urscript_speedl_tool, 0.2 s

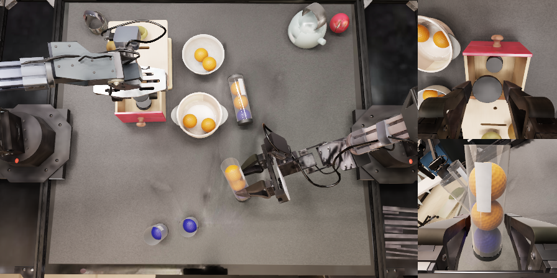R 73 849 44, -92 26 -29, -12 53 84, 41. L -156 792 250, 2 99 14, -100 3 -5, 44. Camera 943, 0 98 18, 100 0 0

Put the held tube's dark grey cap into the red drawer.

speedl(in_tool([-0.003, 0.000, -0.003, 0.07, 0.08, 0.51]), a=5) # right
rq_move(255) # right
speedl(in_tool([-0.037, 0.045, 0.112, -0.06, 0.03, 0.00]), a=5) # left
rq_move(255) # left
